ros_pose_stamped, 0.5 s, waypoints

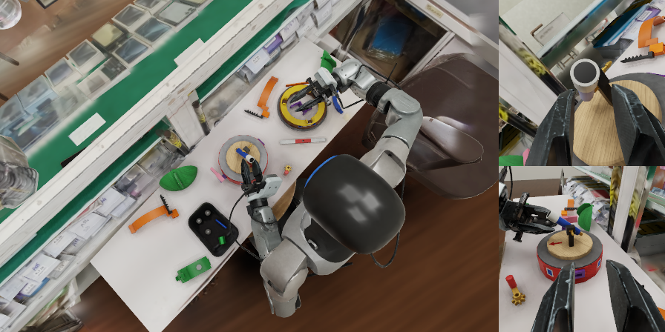R 262 -179 159, 22 96 -16, 98 -22 0, 21. L 241 14 102, 87 -49 -2, -41 -71 -57, 25. Camera 82 155 919, 18 -16 -97, -67 -74 0
right_pose: {position: {x: 0.2625, y: -0.1791, z: 0.1586}, orientation: {x: -0.595, y: -0.477, z: -0.506, w: 0.403}}
right_gripper: {position: 0.0213}
left_pose: {position: {x: 0.2410, y: 0.0138, z: 0.1023}, orientation: {x: -0.605, y: 0.377, z: -0.700, w: 0.032}}
left_gripper: {position: 0.0248}

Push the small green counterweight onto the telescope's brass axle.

right_pose: {position: {x: 0.2625, y: -0.1789, z: 0.1585}, orientation: {x: -0.595, y: -0.477, z: -0.506, w: 0.403}}
right_gripper: {position: 0.0214}
left_pose: {position: {x: 0.2284, y: 0.0223, z: 0.1053}, orientation: {x: -0.605, y: 0.374, z: -0.702, w: 0.036}}
left_gripper: {position: 0.0239}
